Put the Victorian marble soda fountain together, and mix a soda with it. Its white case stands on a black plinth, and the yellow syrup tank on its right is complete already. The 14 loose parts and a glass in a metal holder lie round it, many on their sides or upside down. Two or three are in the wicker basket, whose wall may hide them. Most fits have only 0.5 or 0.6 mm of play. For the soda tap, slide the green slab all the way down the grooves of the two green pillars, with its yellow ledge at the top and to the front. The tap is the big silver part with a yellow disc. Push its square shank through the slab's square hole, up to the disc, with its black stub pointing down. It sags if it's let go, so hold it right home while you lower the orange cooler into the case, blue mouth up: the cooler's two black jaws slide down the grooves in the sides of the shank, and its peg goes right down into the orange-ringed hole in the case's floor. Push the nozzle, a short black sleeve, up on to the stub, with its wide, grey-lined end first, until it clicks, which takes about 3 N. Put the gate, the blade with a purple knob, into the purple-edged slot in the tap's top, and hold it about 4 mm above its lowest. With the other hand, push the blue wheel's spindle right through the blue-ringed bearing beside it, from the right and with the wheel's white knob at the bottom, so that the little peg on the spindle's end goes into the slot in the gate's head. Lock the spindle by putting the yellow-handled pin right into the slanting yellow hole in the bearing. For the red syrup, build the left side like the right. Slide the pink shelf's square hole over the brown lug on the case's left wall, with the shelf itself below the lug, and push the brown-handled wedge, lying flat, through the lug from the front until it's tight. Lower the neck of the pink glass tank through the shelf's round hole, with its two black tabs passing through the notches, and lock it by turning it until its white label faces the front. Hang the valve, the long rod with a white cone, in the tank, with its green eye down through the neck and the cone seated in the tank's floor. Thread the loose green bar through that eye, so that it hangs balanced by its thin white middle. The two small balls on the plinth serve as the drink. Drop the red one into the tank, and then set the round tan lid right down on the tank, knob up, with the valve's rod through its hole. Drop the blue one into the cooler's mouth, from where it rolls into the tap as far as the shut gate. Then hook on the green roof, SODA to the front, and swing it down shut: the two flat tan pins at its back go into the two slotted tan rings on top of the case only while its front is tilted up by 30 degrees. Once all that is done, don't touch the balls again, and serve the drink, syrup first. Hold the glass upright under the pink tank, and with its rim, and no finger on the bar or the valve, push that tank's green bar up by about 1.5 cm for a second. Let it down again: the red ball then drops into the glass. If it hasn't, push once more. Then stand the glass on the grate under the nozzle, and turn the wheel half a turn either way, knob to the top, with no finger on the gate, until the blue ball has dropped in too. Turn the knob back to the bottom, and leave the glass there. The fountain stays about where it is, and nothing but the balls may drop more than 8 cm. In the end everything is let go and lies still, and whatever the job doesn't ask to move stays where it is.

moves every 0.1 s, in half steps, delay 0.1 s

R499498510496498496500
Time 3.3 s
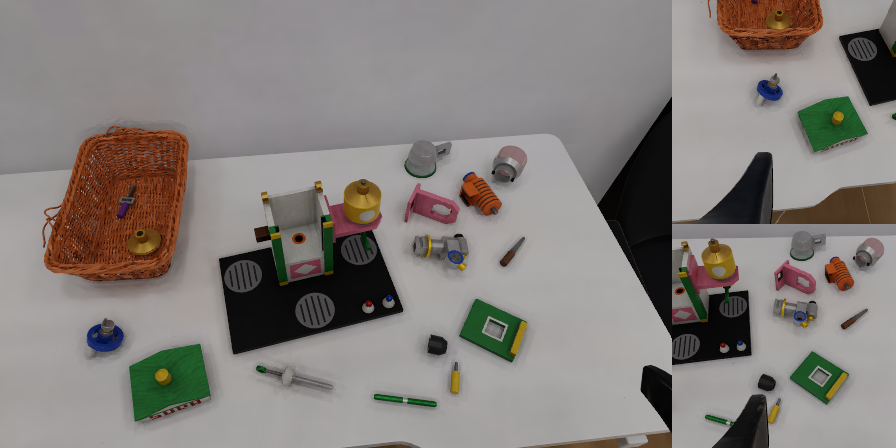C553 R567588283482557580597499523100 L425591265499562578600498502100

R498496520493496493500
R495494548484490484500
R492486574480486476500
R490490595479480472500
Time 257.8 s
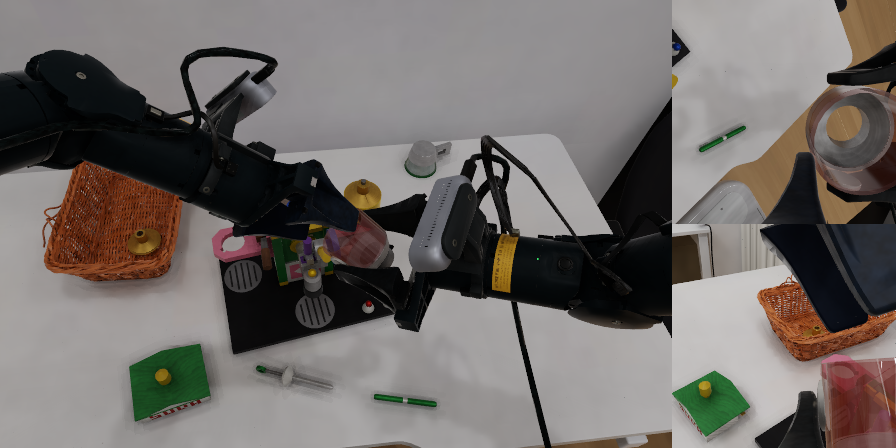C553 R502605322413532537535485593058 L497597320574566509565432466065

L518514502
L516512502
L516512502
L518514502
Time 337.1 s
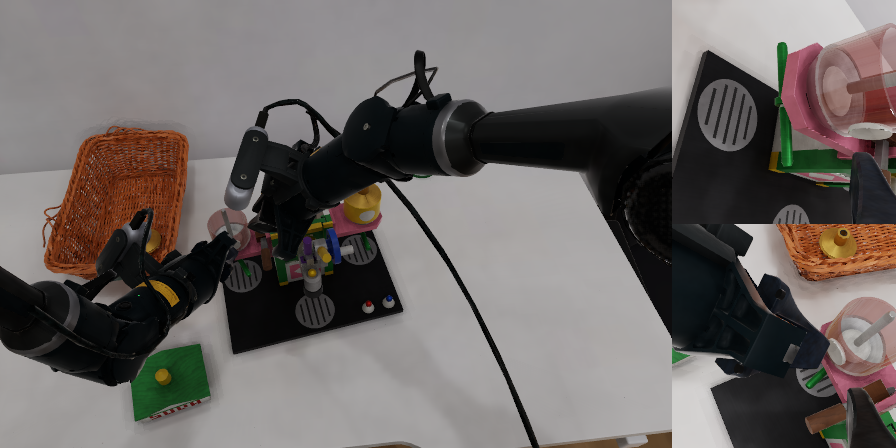C553 R476623342440577521506478597016 L461639342522556580561429533017

R592552403531448455505 L455402586521492506500
R592566409527444453505 L454408594521492508500
R593574413523440452500 L448414593519492508500
R595576421519436452500 L454436572513494509500
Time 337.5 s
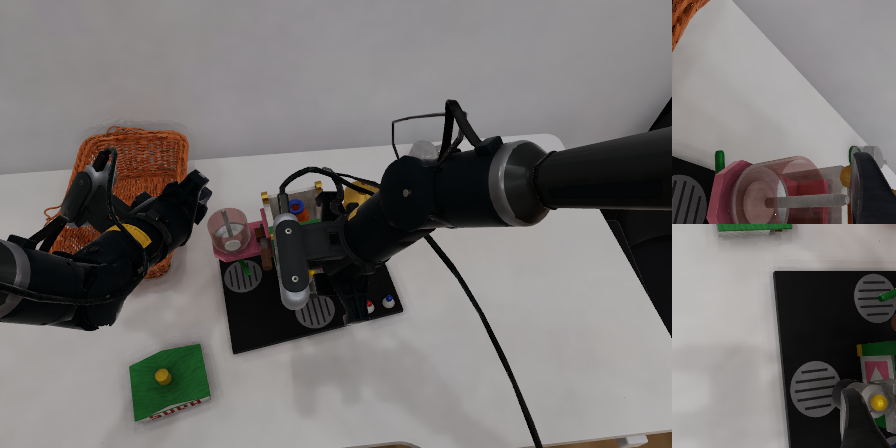C553 R492630324456588517470468590022 L453623355516546587561426528017

R596578427515432451500 L463454550509496509500
R595576439513430451506 L477478528503498508500
R594574447511428451506 L490490515501500506500
R588572469511426451505 L495494510
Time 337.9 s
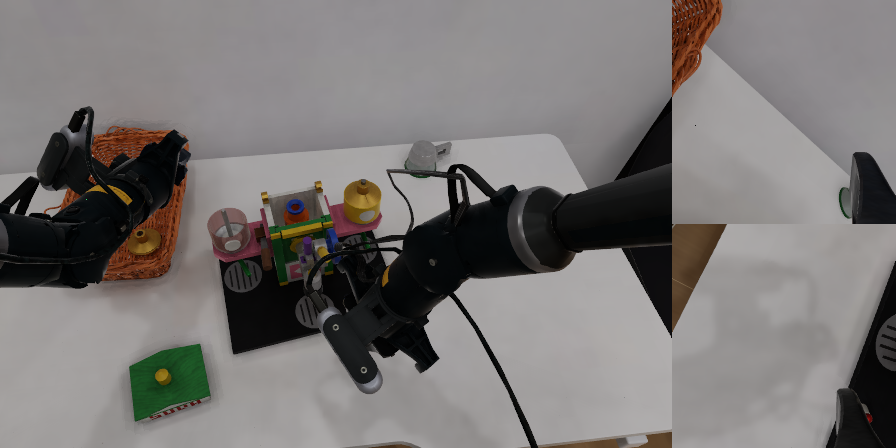C553 R508641313475596511433474570027 L448617363511542590562426527017

R584572483509424451500 L497494508
R567572515513424453500 L497494508
R552568542517424455500 L495494508
R516560580524428466500 L497496506
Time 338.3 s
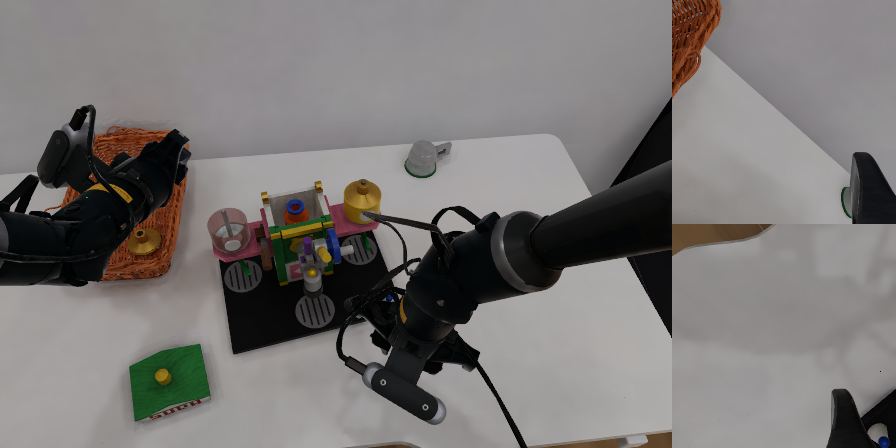C553 R519651312495599512407491535030 L448616363511542590563427527017

R485552609529432475500 L498498504
R455540624531444489500
R439532624532454497500
R444522597524468504500
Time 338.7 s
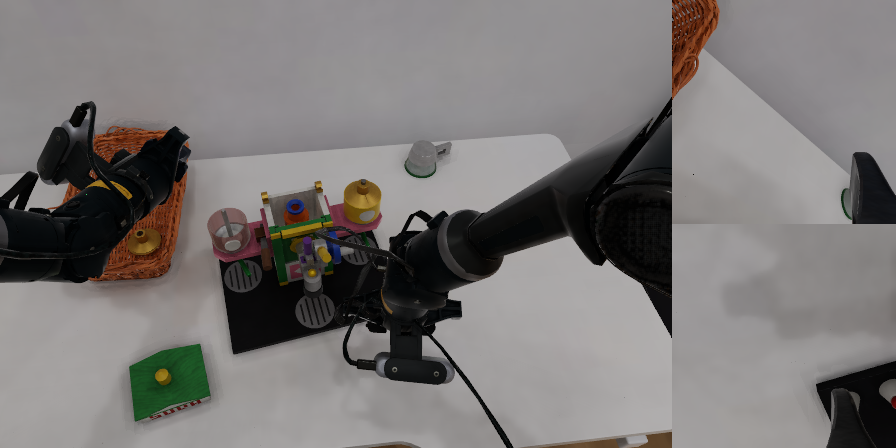C553 R517659328502597526400502499030 L448616364511542590563427526017

R455516570517478506500
R474512536508488503500
R486512515504494502500
R492512503
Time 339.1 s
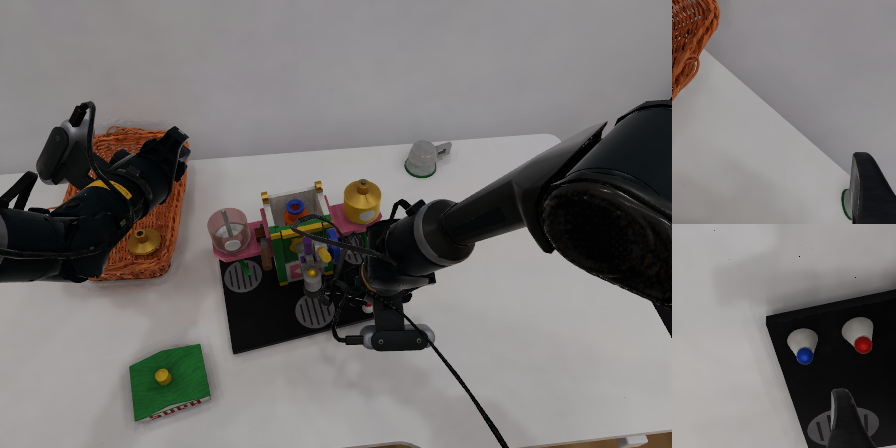C553 R511660339497594535401501488030 L448616364511542590563427526017

R494512499
R494512497
R496512498
R496510498
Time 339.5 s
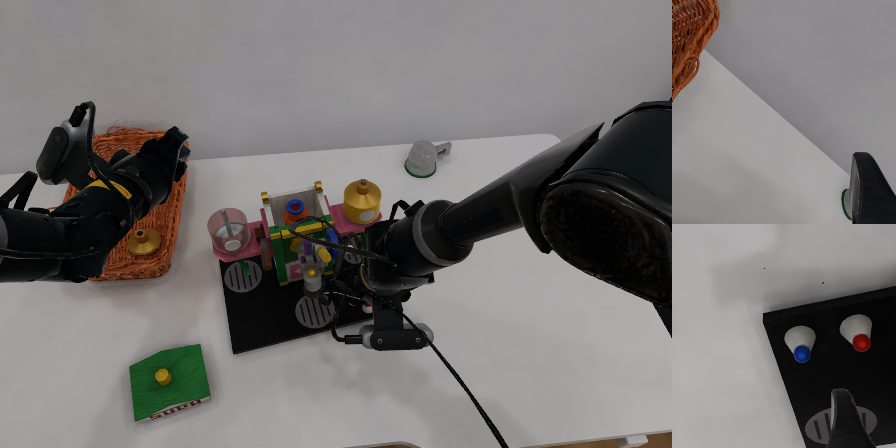C553 R511661339496593536401501487030 L448616364511542590563427526017

R496506500
hold
hold
hold
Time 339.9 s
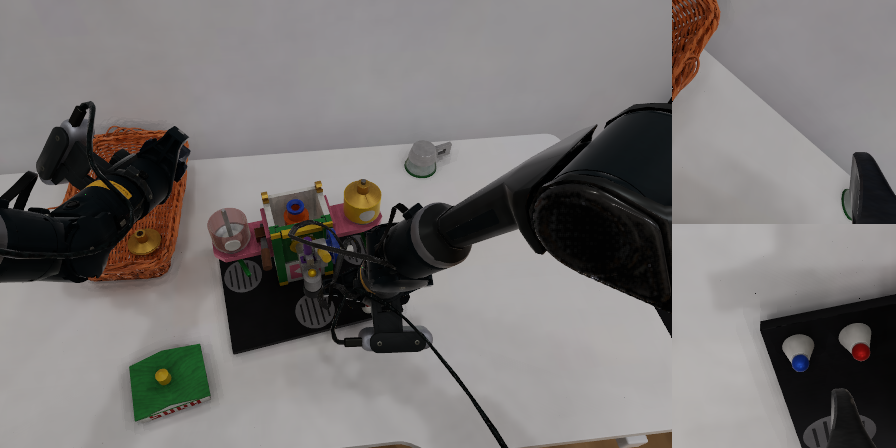C553 R511662339496594535401500487030 L448616364511542590563427526017

hold
R498502496
R497504494
R499514490498498500495
R501522488
R501528492
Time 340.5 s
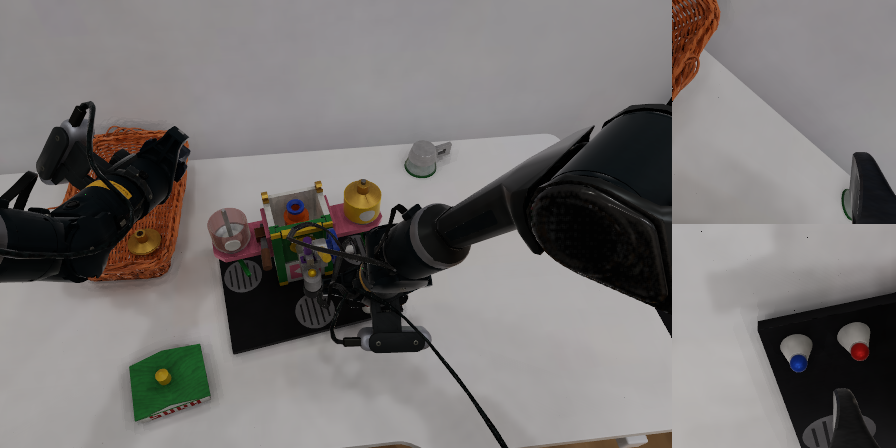C553 R510662339495593535401500487027 L448616364511542590563427526017

R504530496500500498500
R504528500
R504522504
R499518506
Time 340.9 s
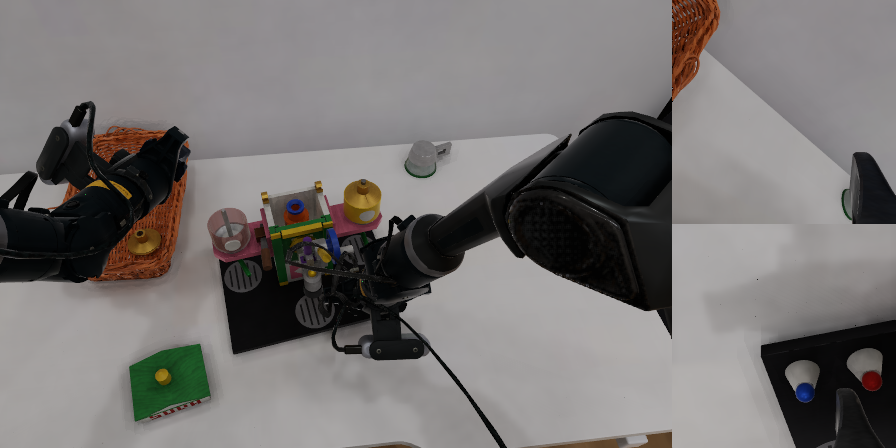C553 R511667339496593535401501487026 L448616364511542590563427526017

R499516506
R499516506
R502512504
R502510504
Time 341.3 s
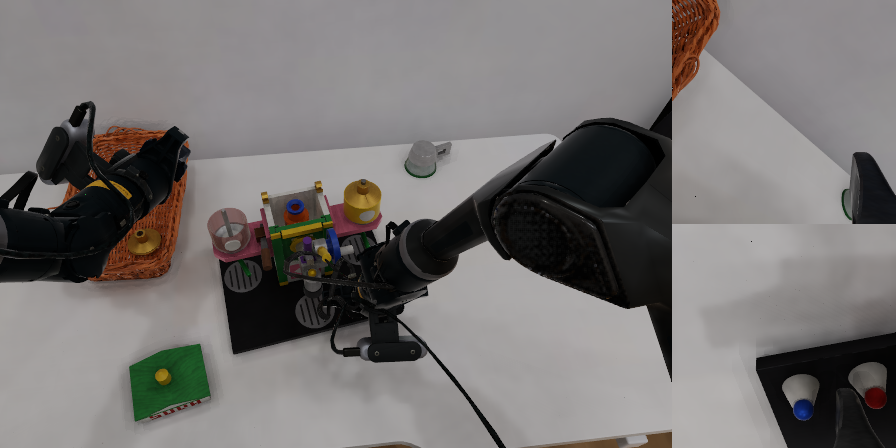C553 R510670339496593535401501486026 L448616364511542590563427526017

R502508504
R502506504
R502502502
hold
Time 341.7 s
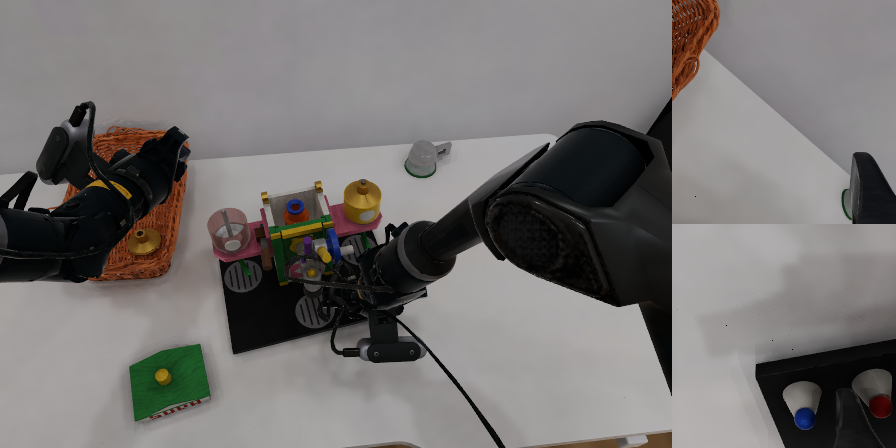C553 R510671340496593535401501486026 L448616364511542590563427526017

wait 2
R502500502500500500495
R500500502500500500495
R500500500500500500495
R500500500500500500495
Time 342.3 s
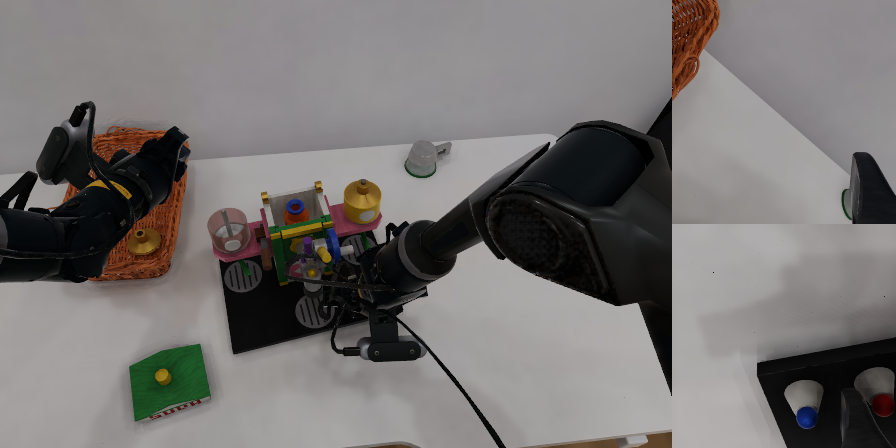C553 R510671340496593535401501486021 L448616364511542590563427526017

R500500498498502500495
R500500498498500500495
R500500500500500500495
R500500500500500500495
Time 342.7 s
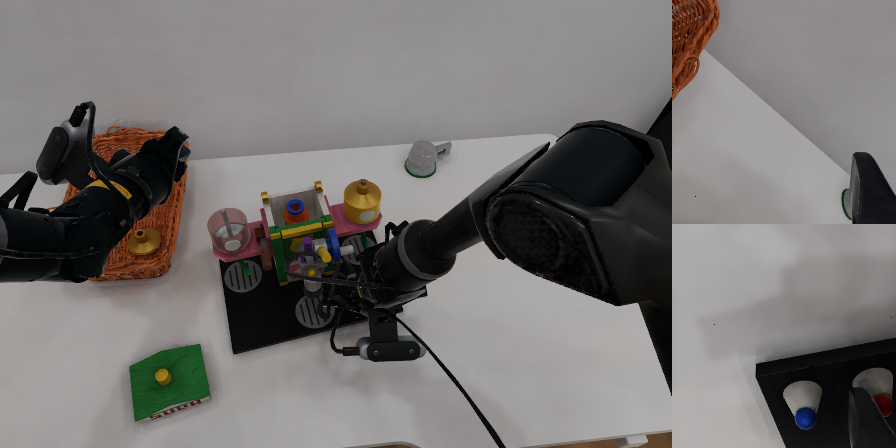C553 R510671340496594535401500487013 L448616364511542590563427526017

R500500500500500500495
R500500500500500500495
R500500500500500500495
R500500500500502500495
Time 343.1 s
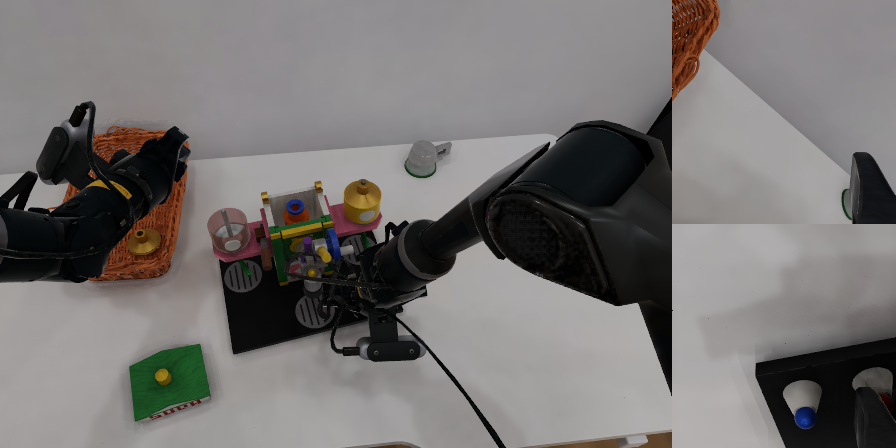C553 R510671340496594535401501487008 L448616364511542590563427526017

R502500500500500500495
R500500500500500500508
hold
hold
hold
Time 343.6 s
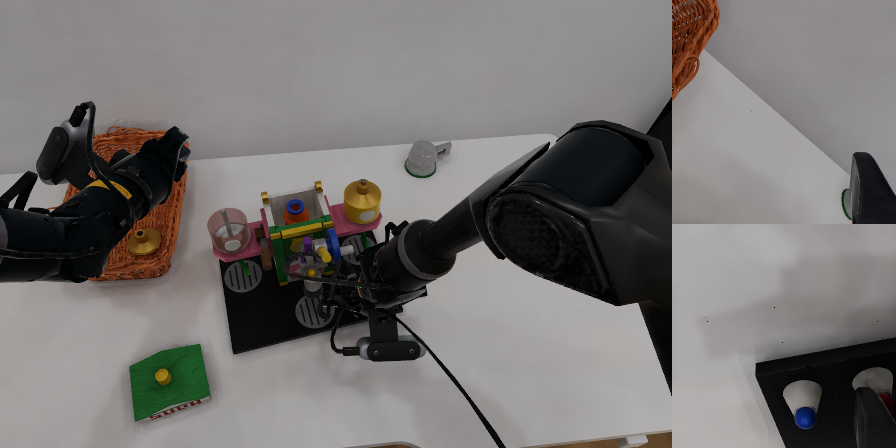C553 R510671340496594535401501487009 L448616364511542590563427526017

hold
R500498500
R500490500
R500482500
R498458498
R496436498
R500438498
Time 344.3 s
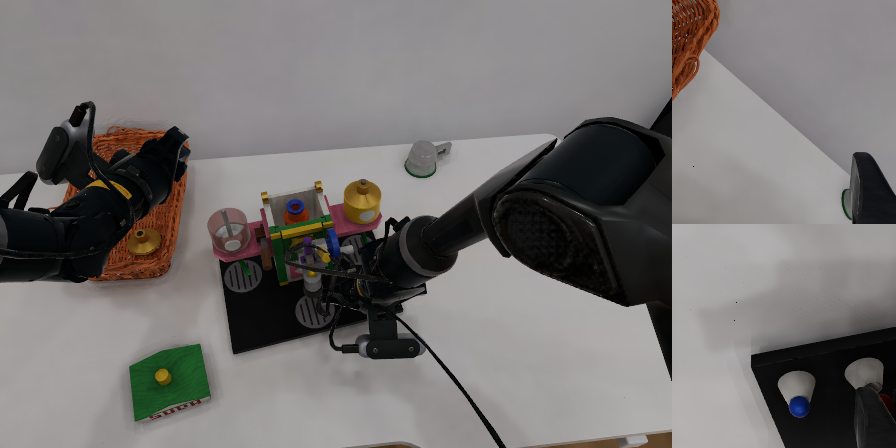C553 R510668340495594535401499487009 L448616364511542590563427526017

R506448497
R509472493
R509486491
R509494493
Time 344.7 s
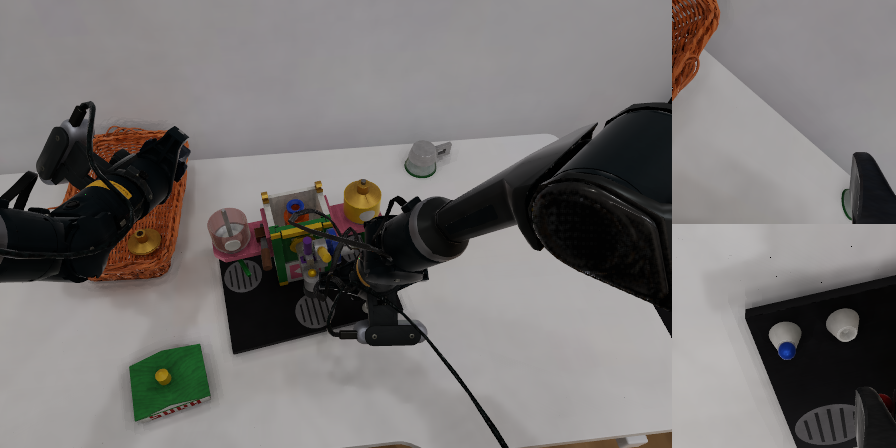C553 R509661341494593535401498488009 L448616364511542590563427526017

R507494493
R507494495
R507494495
R505496494
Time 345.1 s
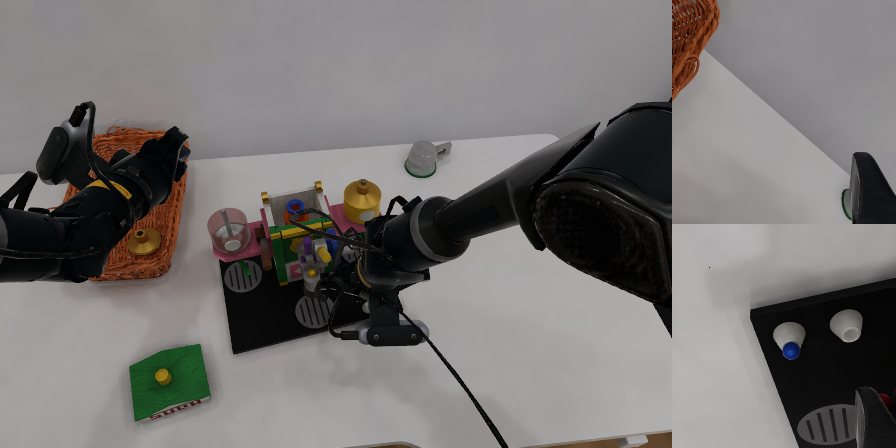C553 R510661341495594535401499487009 L448616364511542590563427526017

R502498496
hold
hold
hold
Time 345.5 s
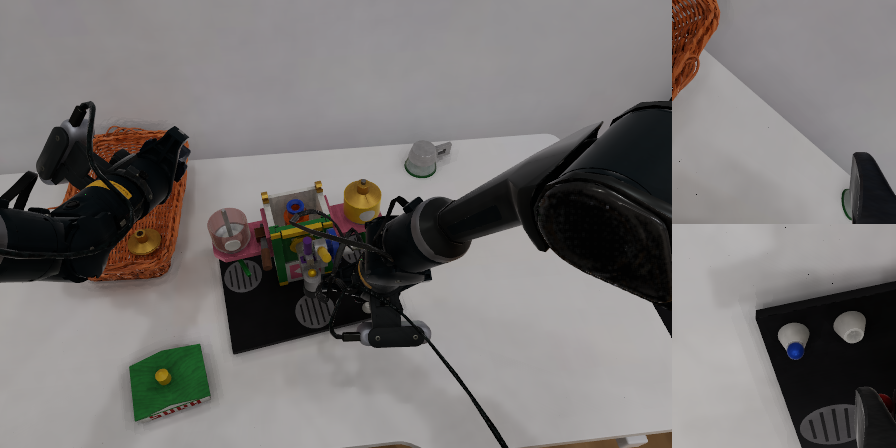C553 R510660340496594535401500487009 L448616364511542590563427526017

R496490483500502502500 L492486503
R491482467500506504500 L483474506504500502500
R487458428499518510500 L465438512507496509500
R484442400499530514500 L448410517511494511500
R482426384498544524500 L438392516512494515500
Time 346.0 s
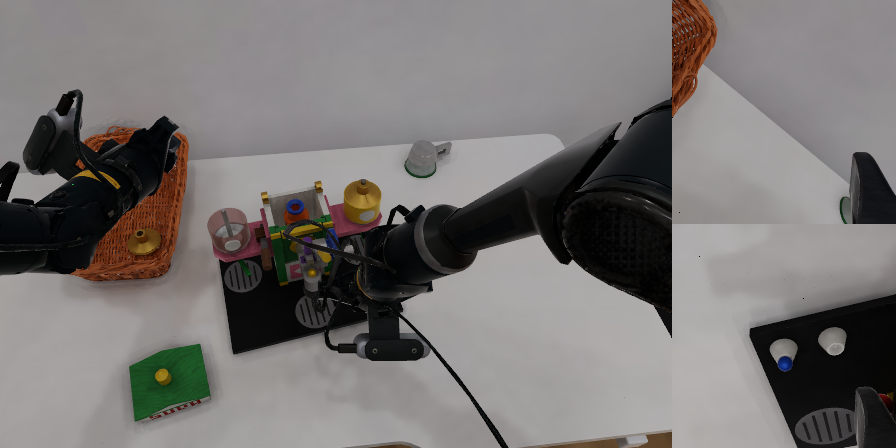C553 R509656332495594535400498491009 L444610365510540591564428525017

R482418384497554530500 L431388511512492517500
R471420407496566538500 L447414505509496515500
R459422425494574544500 L464440500505498513500
R439430464489578549500 L480472498501498506500
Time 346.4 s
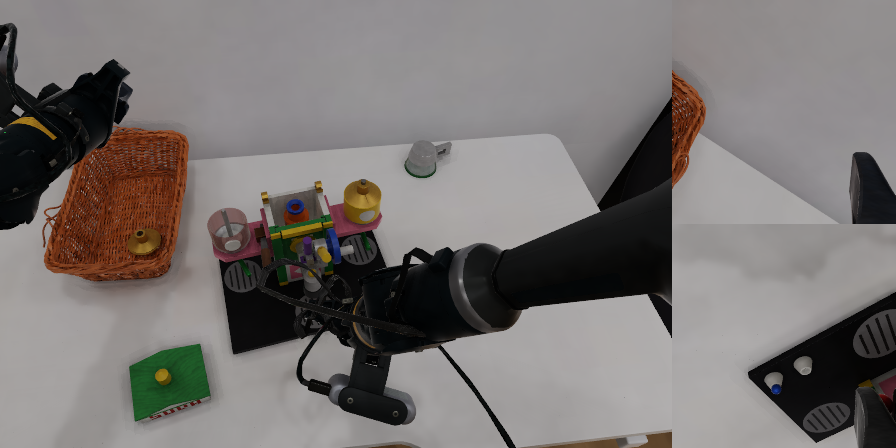C553 R505642315490592537404482519009 L434593368503534594568431522017

R425434490487578551500 L492490497
R405438528485578553500 L498498498
R392436551484578555500
R386442577482576554500
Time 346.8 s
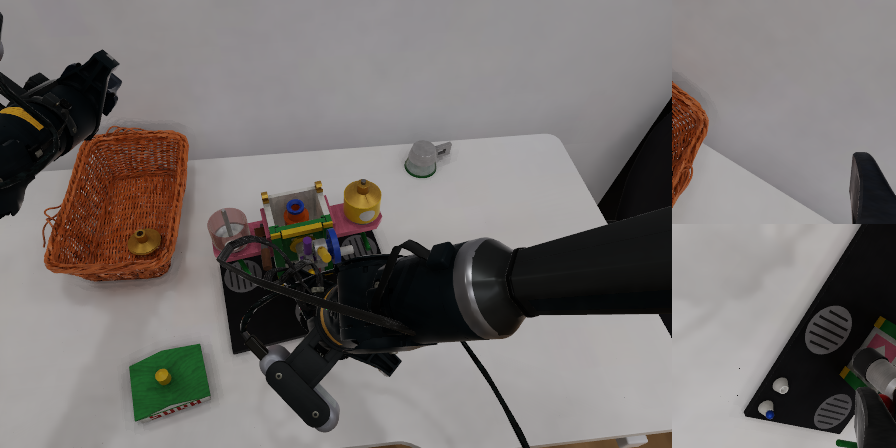C553 R493631314481591538428461557009 L433591368502534594570432522017

R390454591478576554500
R398466608477576552500
R406472617475576552500
R419482622473576551500
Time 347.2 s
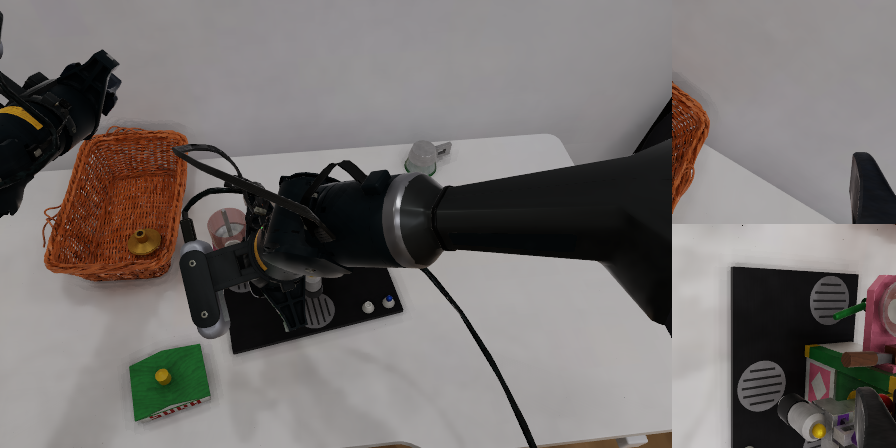C553 R475623328471587539471453583009 L433591368502534594571433522017

R431490624471574551500
R446506613467574547500
R455516602463574544500
R468530577458572540500
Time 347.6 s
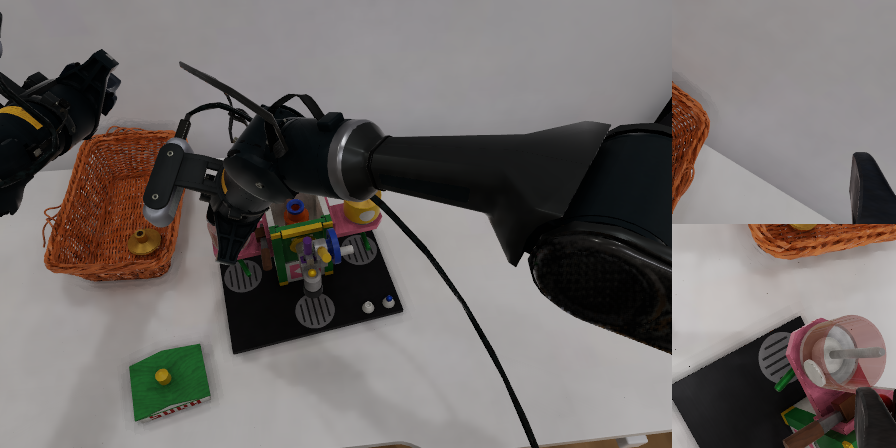C553 R464622347464585539519465592009 L433591367502534594570433522017

R476538558456570538500
R484536535463556526500
R490528519472542519500
R493514511485524512500
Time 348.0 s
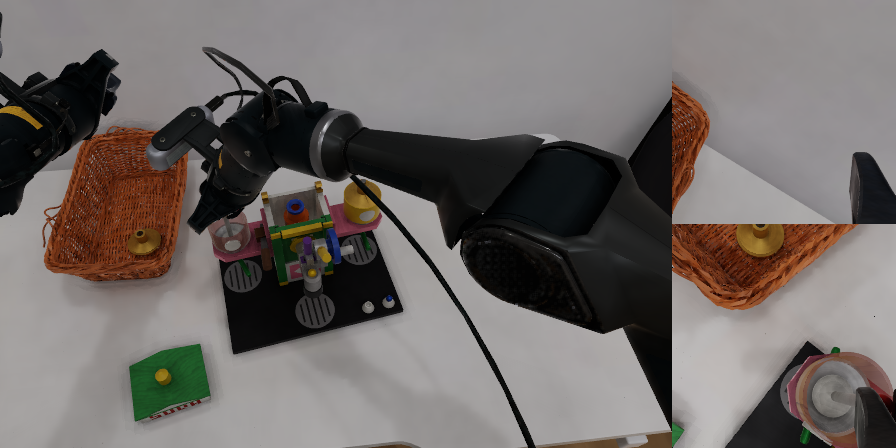C553 R461629355464587533555491583009 L433591367502534594570433522017

R495504512493512507500
R497498514497508506500
R499498514500506504500
R499500512
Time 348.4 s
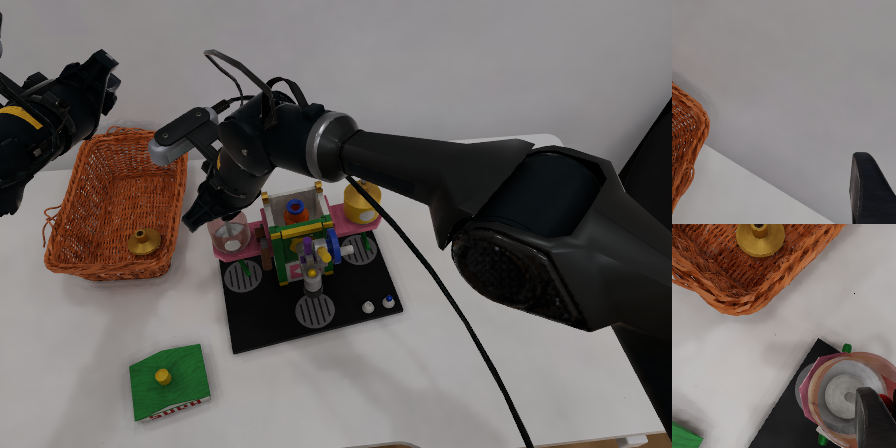C553 R460630354464588531560496580009 L433591367502534594570433522017

R499500512
R499500510
R497498508
R497498506
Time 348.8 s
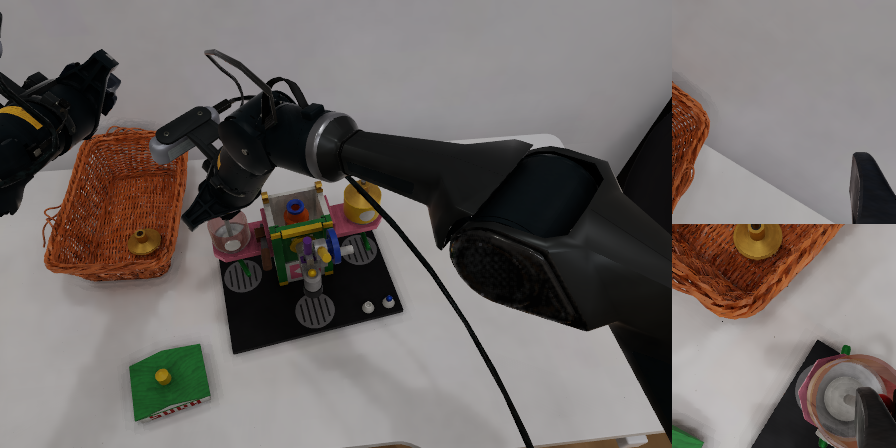C553 R460630355464588532561497579009 L433591367502534594570433522017

R498498504
hold
hold
R498502502
